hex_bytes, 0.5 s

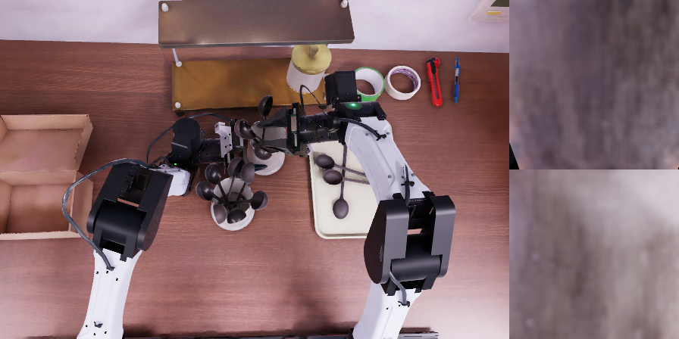R 56 716 293, -91 41 2, 1 8 -100, 41. L 57 815 298, 100 5 8, 8 0 -100, 84. Camera 864, 5 96 29, 100 -5 0

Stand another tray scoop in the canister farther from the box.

7F380F6527F880380A8CC7F880A8148067FF80040F
